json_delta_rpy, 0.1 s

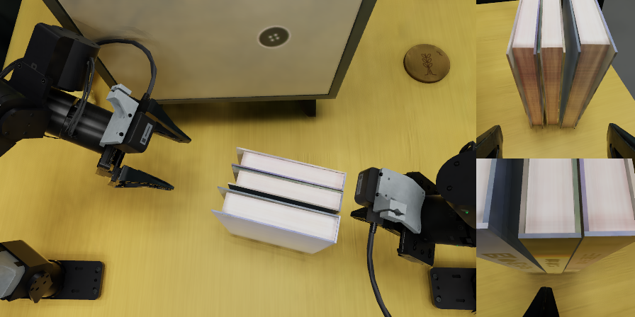R 94 -137 202, 16 66 -73, 97 -24 0, 0. L 163 128 239, -24 -85 -48, -97 25 4, 71. Camera 3 7 713, 33 6 -94, 2 -100 -5

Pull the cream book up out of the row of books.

{"right": {"position": {"x": 1.5, "y": 4.8, "z": 1.3}}, "left": {"position": {"x": 0.1, "y": 0.8, "z": -3.0}, "rotation": {"roll": -0.8, "pitch": 0.3, "yaw": 0.0}, "grip": 0.65}}
